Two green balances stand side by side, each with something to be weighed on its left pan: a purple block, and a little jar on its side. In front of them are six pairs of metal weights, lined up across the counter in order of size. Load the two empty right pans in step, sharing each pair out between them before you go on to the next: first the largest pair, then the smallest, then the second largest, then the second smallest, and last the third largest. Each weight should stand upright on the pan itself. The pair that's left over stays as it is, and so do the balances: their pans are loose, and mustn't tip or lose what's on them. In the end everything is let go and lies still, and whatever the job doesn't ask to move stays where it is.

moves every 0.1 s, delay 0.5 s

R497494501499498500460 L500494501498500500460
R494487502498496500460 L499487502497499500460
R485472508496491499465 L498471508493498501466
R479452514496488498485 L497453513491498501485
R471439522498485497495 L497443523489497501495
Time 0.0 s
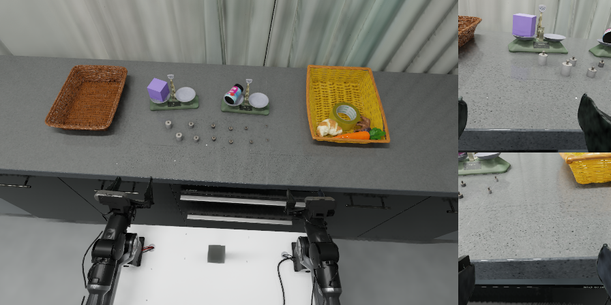C560 R568713340497533594600505501098 L429705345510513599599498490099

R467437528498484497500 L496443530488497501500
R460443533497483496500 L494448538487497501500
R455447537497483496500 L493453544486497501500
R448454539497483496500 L492459551486497501500
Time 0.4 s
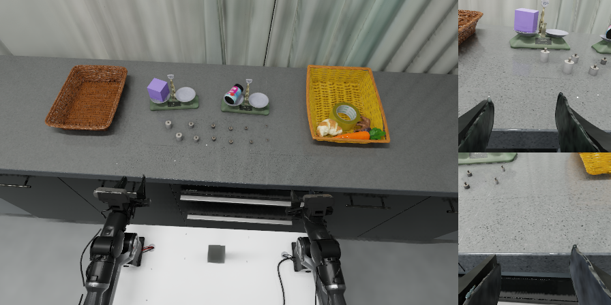C560 R564710340489541591599506509050 L428700346508521598600498492051

R444459541497483496500 L491464555486497500500
R437466541497483496500 L489472560487496500500
R432470541498483496500 L487477562487496500500
R426478536498483497500 L484485565487496500500
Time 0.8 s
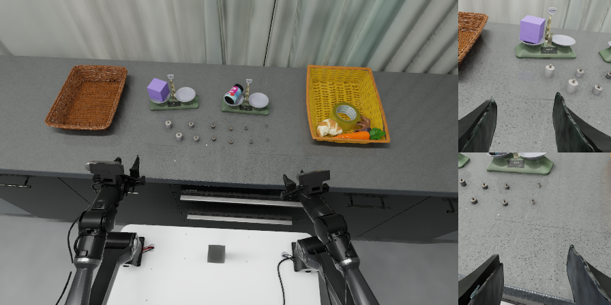C560 R552694349474549583596504528050 L426684357504535593600499496050

R423484533499483497500 L482492566487496500500
R426488526500484497500 L482497562489496500500
R429490521501485498500 L482501558490496500500
R441490514502488500500 L484502547492497500500
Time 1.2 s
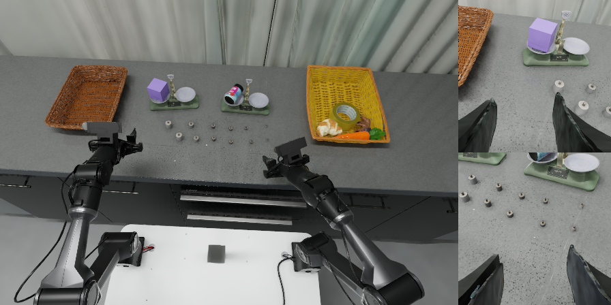C560 R533688363462559571589503545050 L424676376501552586600499500050

R451488509503490501500 L487500537494497500500
R466483505504493502500 L491494522497498500500
R476478503505495503500 L494489513
R487474502506497504500 L497483504
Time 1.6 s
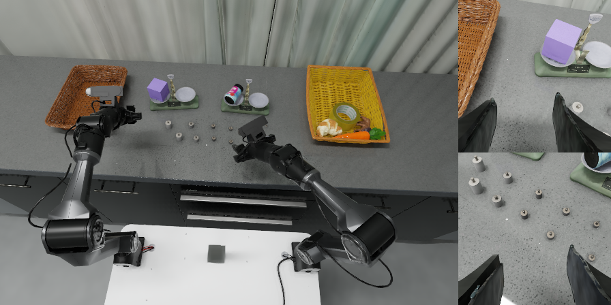C560 R509692373455568558580501560050 L418679399497566575600499505050

R494471501506499505500 L499480499
R497469501507499505500 L500478496503500501500
R497468501507499505500 L500477495503500501500
R498468501507499505500 L501477495504500501500
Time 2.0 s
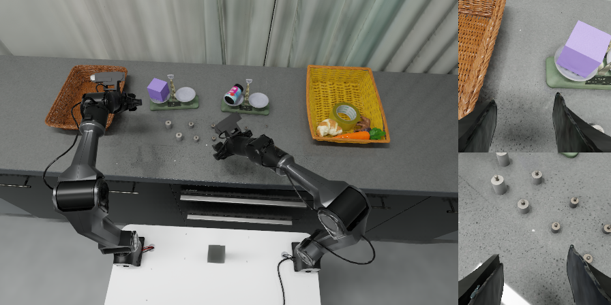C560 R496697376452571552574501567050 L415686410495573569600500507050

R498468501507500505500 L501478495504500500500
R499472501506500504500 L501480495504500500500
R500479500504500503500 L501484496
R500489500 L500491498
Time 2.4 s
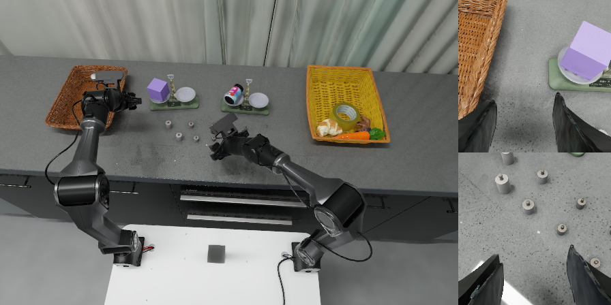C560 R495698376452572551574501567050 L414686411495573568600500508050

R500497500 L500497499
R500500500
hold
hold
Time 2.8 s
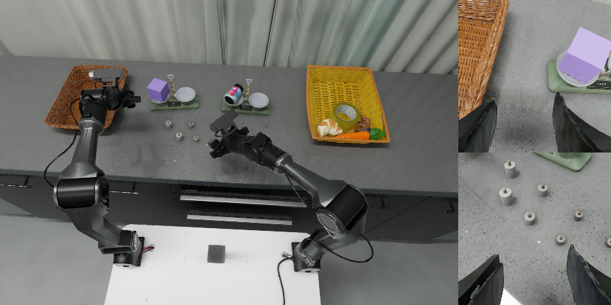C560 R494691376450567555574500568050 L414682410494571570600500508050

R491500504500499500500
R482500509
R461500519499497499500
R444502527498495498500
R432504531497494497500
R427505530497494497500
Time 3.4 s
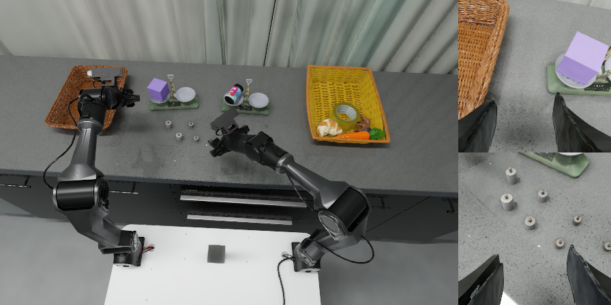C560 R494689376449566555573500568050 L414681410494571570600500508050

R437511524498495497500
R449515518498496498500
R471515514
R487511512500500500500
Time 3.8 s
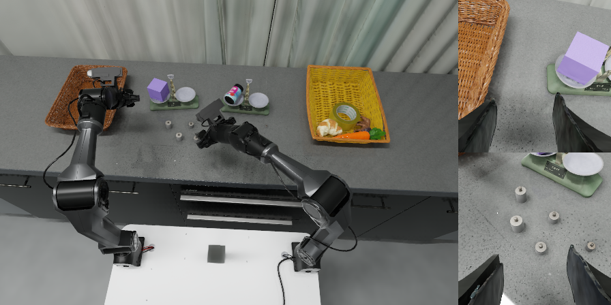C560 R477688385447567552570500571050 L414681410494571570600500508050

R497502506
R499493502
R500487501502501502500
R501486501502501503500
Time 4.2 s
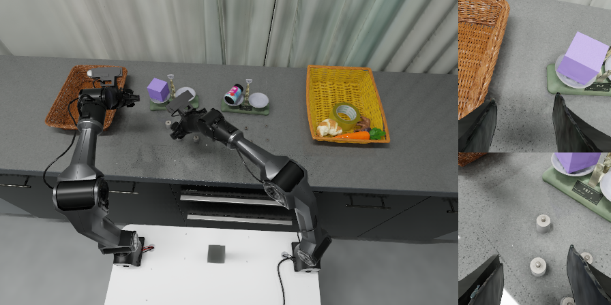C560 R458696394447571547566500575050 L414681410494571570600500508050

R502487501502501502500
R502488501
R501489500
R501490500
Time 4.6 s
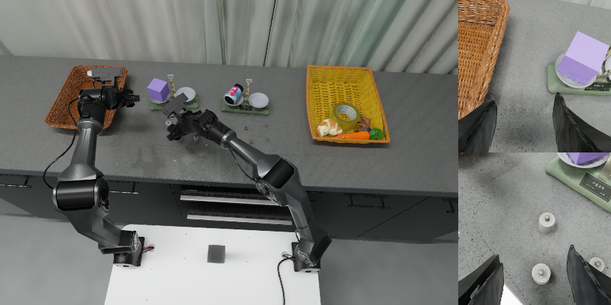C560 R457699395448572546567500575050 L414681410494571570600500508050

R501491500
R500494500
R500498500
hold
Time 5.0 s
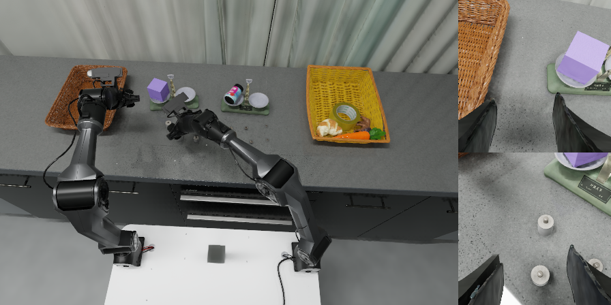C560 R457699395448571547567500574050 L414681410494571570600500508050

hold
hold
hold
R500508501
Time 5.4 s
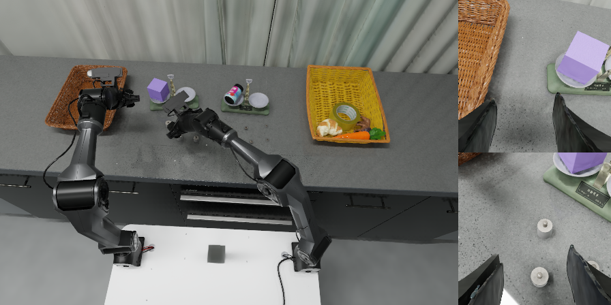C560 R457696395447570548567500574050 L414681410494571570600500508050

R499514501
R499530502
R498543503
R498546504
R497544504
R498535503
R499526502
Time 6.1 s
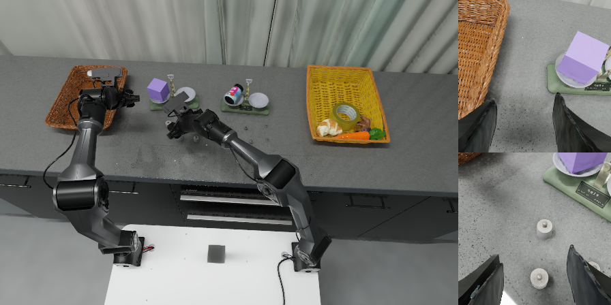C560 R457699395447570548567500574050 L414681410494571570600500508050

R500517502
R500511501
R501510501
R501510501
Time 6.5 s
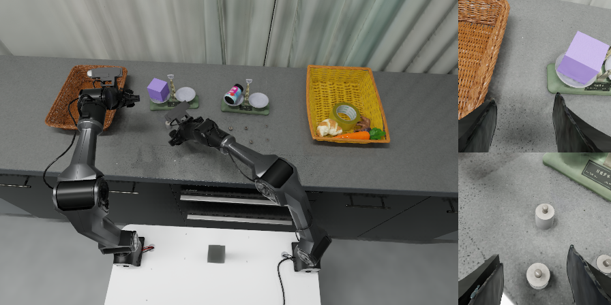C560 R457711396447569549567500574050 L414681410494571570600500508050

R501510501
R501510500
R502508500
R501505501
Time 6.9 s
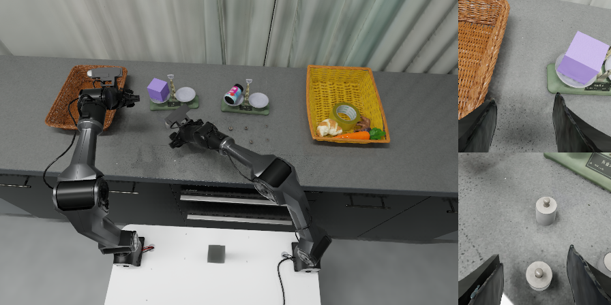C560 R456712396446569549567500574050 L414681410494571570600500508050

R501503501500500500468
R500501500500500500468
R500499500500500500481
hold
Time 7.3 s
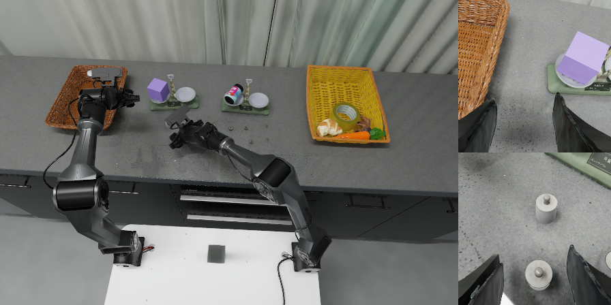C560 R457714396447570548567500574050 L414681410494571570600500508050

hold
hold
R500499500500500500506
hold
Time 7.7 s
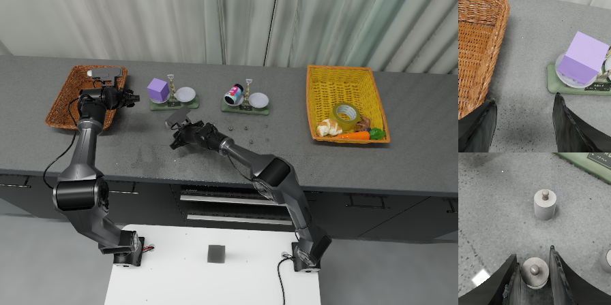C560 R457715396447570548567500574022 L414681410494571570600500508050

R500485500
R500469500
R502451501
R503436502501502502500
R520440508502506502500
R537449513502510502500
R559470521502515501500 L508507500500502500500
R573487526501518501500 L517513499500504500500
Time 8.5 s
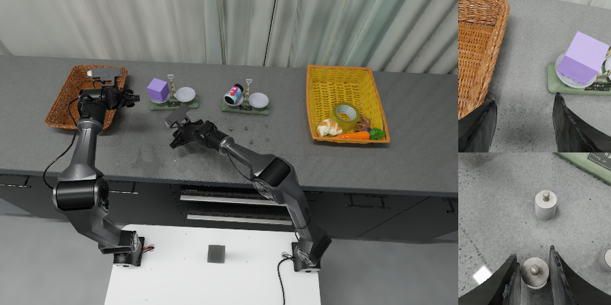C560 R457711396448572546567500575022 L414681410494571570600500508050

R581496528501521501500 L537529497500509500500
R581495530502522501500 L555541497500513500500
R580492530503523501500 L568546496500517500500
R579490530504523501500 L572546495500518500500
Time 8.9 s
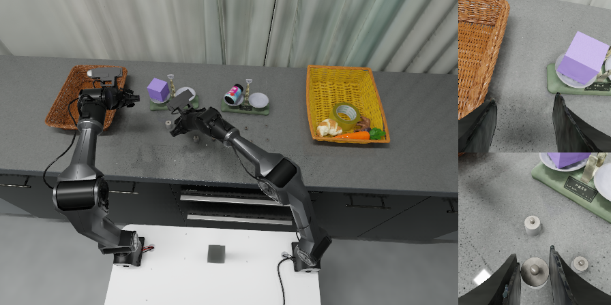C560 R465696399451571551573501569022 L414681410494571570600500508050

R580491530503524501500 L562539498501515500500
R581493529503524501500 L551535501501513500500
R579494530503523500500 L528530506500507500500
R577495531503522500500 L512525509
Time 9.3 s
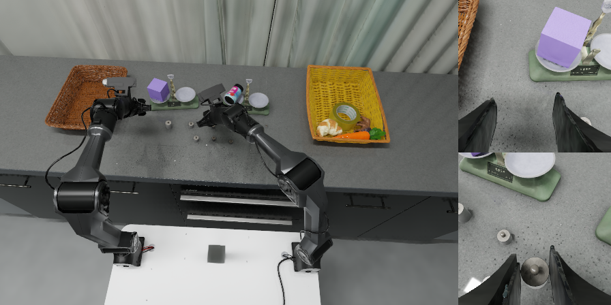C560 R493696407466572560587501548022 L428693408503571570600501495050

R561496537502517499500 L503516507
R546498541502513499500 L502510504
R524501546501508498500 L502506502
R509506548500504498500 L502505501
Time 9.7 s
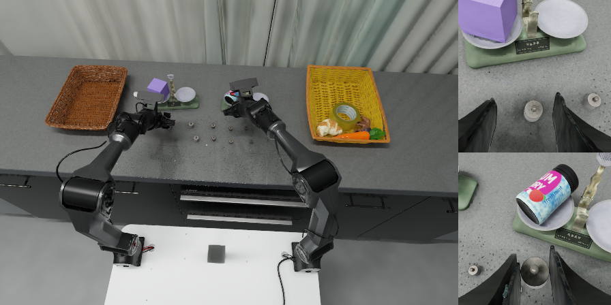C560 R520695416483571568597502522022 L445704407514570570598500481050

R500507538 L501505500
R497505527 L501504500
R499501514 L501504500
R500497507 L501502500
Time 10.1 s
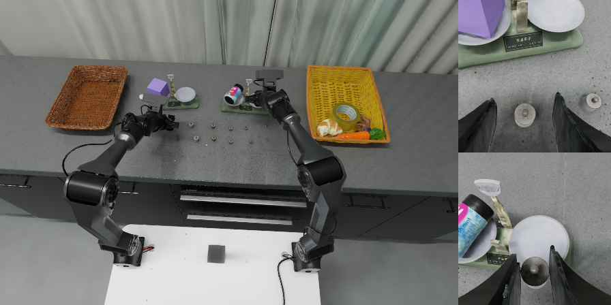C560 R537693428495570571600502504022 L446707409514570570598500480050

R502495503
R502494502
R502494502
R502494502
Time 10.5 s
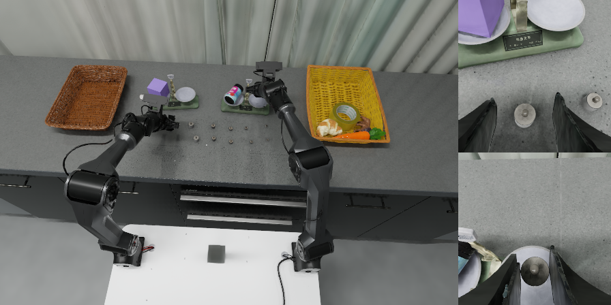C560 R536697438496571570600502503022 L446708409514571569598500480050

R502495502
R502497501
R502499501
hold
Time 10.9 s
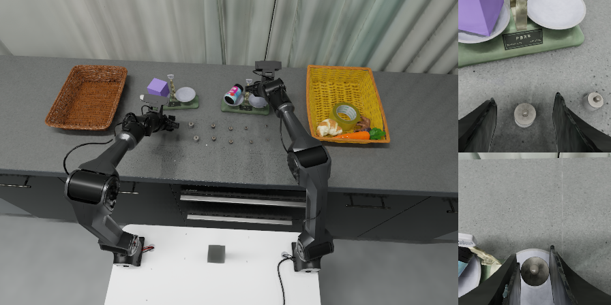C560 R536697439496571570600502503022 L446708409514571569598500480050

hold
hold
hold
R493503501 L500505501
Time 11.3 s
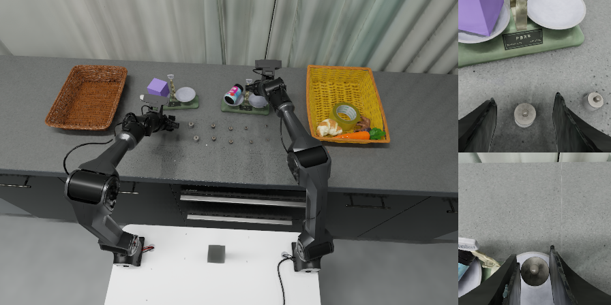C560 R536696439497571571600501504022 L446708409514571569598500480050

R486505502 L501511503
R483513502 L501518504500499500500
R481520500 L501522505
R485519500 L501518504
R490517500 L502513503
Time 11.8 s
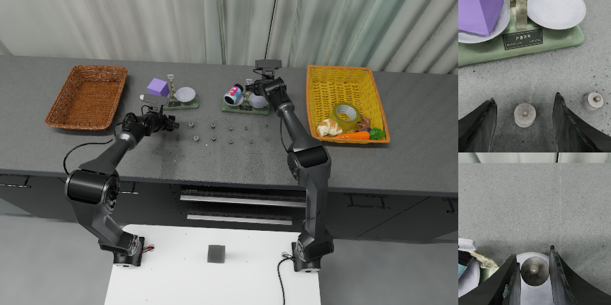C560 R537696439497570571600500504022 L446708409514571569598500480050

R494514499 L502506502
R496512499 L502502501
R497508499
R496505499
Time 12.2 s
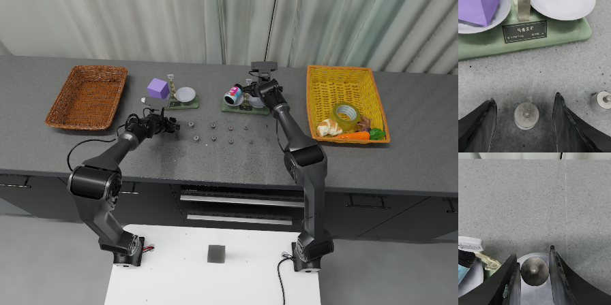C560 R533700440498571571600500503022 L446715410513571569598500481050

R496503499
R496502499
R497502498
R496502498
